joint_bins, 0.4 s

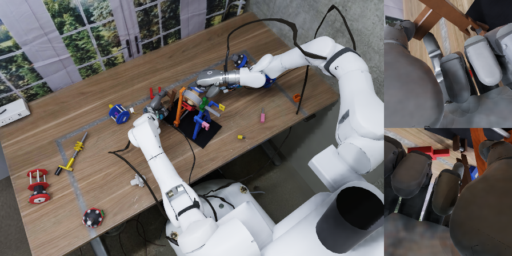R joints 34 -42 -147 -70 13 35 -38, 585 -111 94, 9 50 -86, -93 -27 -26, 27, tips -58 -135 235, -56 -171 236, -24 -130 145, -1 -129 144, 15 -131 138. L joints 34 -7 1 -87 -20 67 5, 662 -9 117, 32 -95 -1, 24 9 -97, 13, tips -51 157 218, -52 179 219, -26 152 124, -7 162 127, 13 158 114. Camera -15 290 1093, 42 -27 -87, -54 -84 0

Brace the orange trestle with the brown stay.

128 128 128 128 128 128 128 78 128 128 128 128 128 128 128 128 128 128 128 128 128 128 128 128 131 130 130 120 125 132 0 128 128 128 128 128 128 128 128 128 128 128 128 128 128 128
